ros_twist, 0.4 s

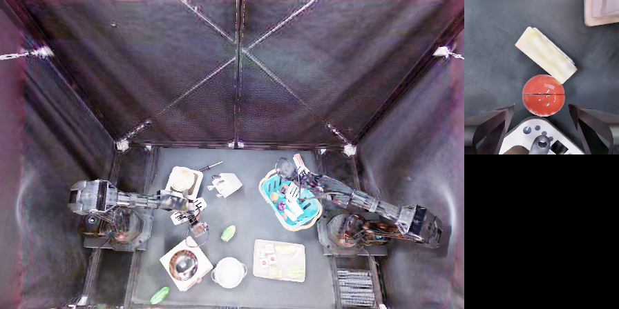R 157 -190 201, 29 49 -82, -87 49 -1, 45. L 61 191 62, 8 -2 -100, -55 83 -7, 61. Camera -232 11 1256, 44 1 -90, 3 -100 0

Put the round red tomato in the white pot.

right_twist: {linear: {x: 0.000, y: 0.000, z: 0.000}, angular: {x: 0.00, y: 0.00, z: 0.00}}
right_gripper: {position: 0.046}
left_twist: {linear: {x: 0.001, y: -0.002, z: -0.042}, angular: {x: 0.02, y: 0.00, z: 0.00}}
left_gripper: {position: 0.063}
